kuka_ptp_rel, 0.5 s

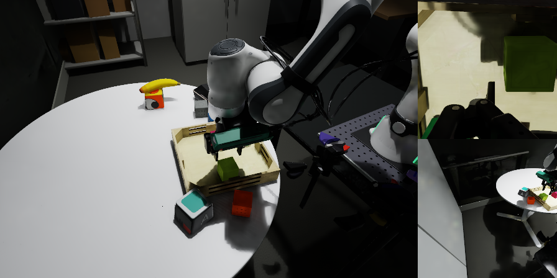R joints -1 26 -17 -122 10 145 75, 523 -180 80, 0 0 -100, 99 -14 0, 72. Camera 801 263 653, -31 -65 -70, -90 44 0

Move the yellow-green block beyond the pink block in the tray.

PTP_REL {A1 0.79, A2 -0.19, A3 0.39, A4 -0.13, A5 0.00, A6 -0.04, A7 0.60}
GRIP(72.2)
